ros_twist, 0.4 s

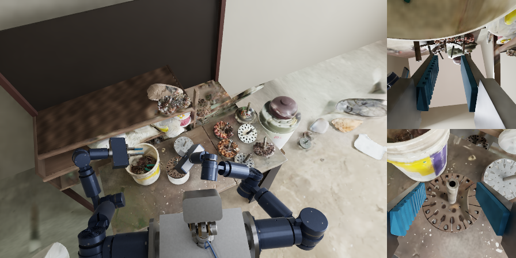R 431 82 236, 41 49 -77, 77 -64 0, 51. L 494 286 249, 25 -85 -47, 97 19 16, 22. Camera -128 29 1314, 57 -4 -82, -9 -100 -2

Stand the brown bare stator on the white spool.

right_twist: {linear: {x: -0.012, y: -0.025, z: 0.050}, angular: {x: 0.00, y: 0.00, z: 0.00}}
right_gripper: {position: 0.050}
left_twist: {linear: {x: 0.000, y: 0.000, z: 0.000}, angular: {x: 0.00, y: 0.00, z: 0.00}}
left_gripper: {position: 0.022}
